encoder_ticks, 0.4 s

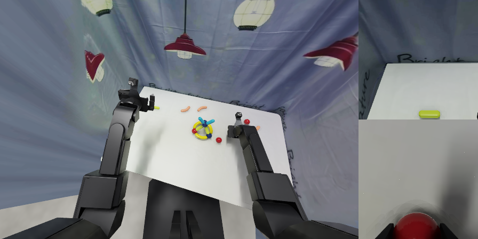R joints -2 8 -4 -77 -8 1 58, 499 -289 25, 38 -4 -93, -9 -100 0, 34. L joints 3 -8 -4 105 0 -4 -39, 589 203 266, 92 -6 -38, -13 -98 -15, 99. Torso joints 0. Base. Camera 220 26 672, 50 0 -87, 0 -100 -1
2027,2141,2000,1168,1959,2056,2705,34,2083,1959,2004,3241,2053,2001,1599,99,0,0,0,2048

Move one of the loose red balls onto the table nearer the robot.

2027,2139,2000,1138,1960,2055,2747,21,2083,1959,2004,3241,2053,2001,1599,99,0,0,0,2048
